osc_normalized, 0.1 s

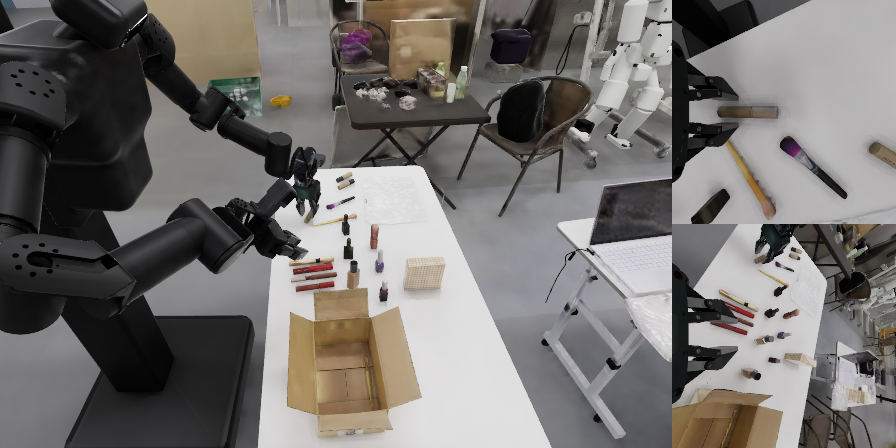R 404 -123 224, 59 39 -71, 47 -88 -9, 33. L 401 254 33, 0 0 -100, 95 -30 0, 32. Camera 492 -793 860, 0 77 -64, 100 -1 0

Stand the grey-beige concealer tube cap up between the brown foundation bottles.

[0.001, 0.078, 0.018, 0.003, 0.098, 0.041, 0.37, -0.002, -0.004, -0.030, 0.000, 0.000, 0.000, 0.40]
